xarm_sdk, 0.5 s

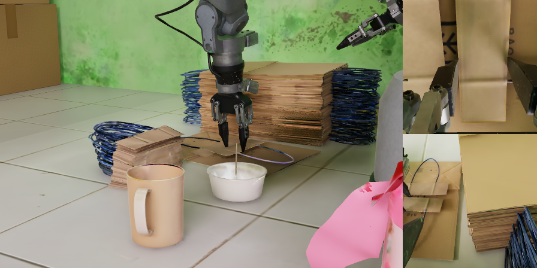R 308 -210 236, 81 14 -57, 17 -99 0, 101. L 445 7 26, 2 -17 -99, -100 -5 -1, 43. Camera -311 948 341, 65 -72 -23, -74 -67 0
right.set_servo_cartesian([308.3, -210.0, 235.7, 179.6, -55.2, 10.1])
right.set_gripper_position(850)
left.set_servo_cartesian([445.4, 6.9, 26.2, -179.2, -9.8, -87.4])
left.set_gripper_position(364)

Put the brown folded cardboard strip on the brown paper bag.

left.set_servo_cartesian([442.0, 3.1, 22.5, -179.7, -10.0, -86.3])
left.set_gripper_position(272)
